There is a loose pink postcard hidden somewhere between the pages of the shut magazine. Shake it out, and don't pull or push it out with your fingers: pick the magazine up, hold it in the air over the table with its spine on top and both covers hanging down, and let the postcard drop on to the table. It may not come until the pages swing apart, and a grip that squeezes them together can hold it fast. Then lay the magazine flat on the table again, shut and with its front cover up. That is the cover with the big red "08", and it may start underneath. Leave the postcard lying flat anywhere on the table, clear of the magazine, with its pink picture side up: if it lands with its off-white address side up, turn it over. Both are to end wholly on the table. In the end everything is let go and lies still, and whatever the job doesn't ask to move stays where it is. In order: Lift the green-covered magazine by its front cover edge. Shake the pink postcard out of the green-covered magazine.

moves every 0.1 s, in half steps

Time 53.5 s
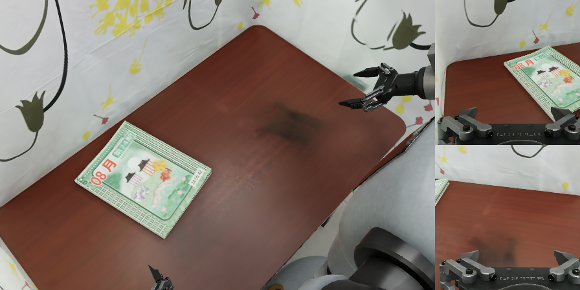C559 R574699411429558540551503586102e672658304 L450696299460555573588501548102e554651190

R473510488487500505493 L507506504508494491495
R448520477475500510493 L515510508518490484495
R445516480478498509494e512514546 L513514507515490484500e508482494
R447518481478498509490e528496558 L513514507515488484493e499472483
R442526471473498508492 L520518508518488481494
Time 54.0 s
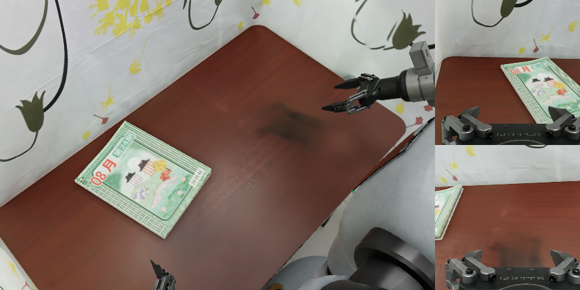C559 R564702407425559530550521584094e674661312 L452697301460551576583485554096e556650190

R449524475478498507494 L516516506515490484500
R451524474478498507491e530484577 L513514507515490484494e501482490
R442526474473500508492e521492581 L516512509518488481494e496474483
R449524475478498507494 L517520505513492482500
R449522475479498508490 L516516506515490484494
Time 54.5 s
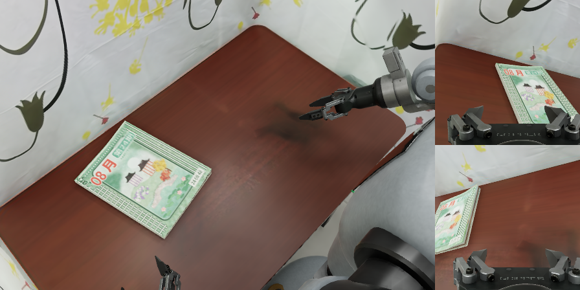C559 R548708400420558515547545576080e678660331 L457701303460545580573463558086e559647190

R442524474474498511492e491516563 L516516506518488481495e505486494
R449522478476498508494e496508564 L515512508515490484500e491476483
R452524481479498505491 L517518505515490484493
R441522476475500510492 L517516508518488481494
R448520480476500508494e479522543 L514516505515490484500e501492496
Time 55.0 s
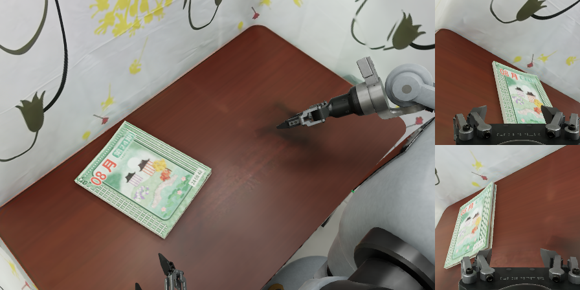C559 R534713394415552502542565563067e673667342 L460703305458538582559443557077e562646191

R448522480476500508491e481516550 L515514508515490484494e491486489
R442526477475498510492 L520520508518488481494
R449524478476498508494 L516516506515490484500
R448522480476500508490e472522537 L513516507515490484493e493492493
R441522476475500510492e468520544 L515514508518488481494e487490488
